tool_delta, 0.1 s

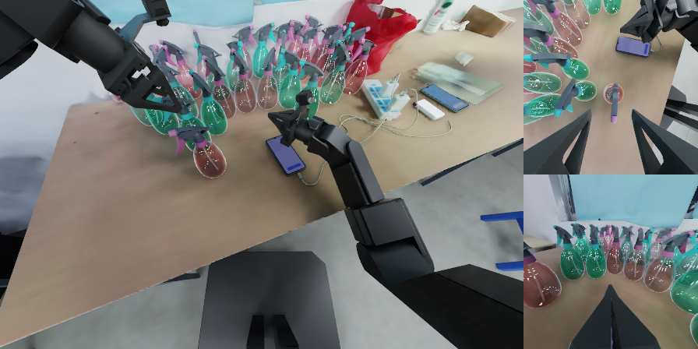R 27 324 384, -81 4 58, 58 0 81, 0. L -176 192 279, 34 90 26, 61 0 -79, 59. Base. Camera 450, 0 86 50, 100 0 0

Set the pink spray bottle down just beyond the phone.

R500500500 L501502500500501502501 B500500500
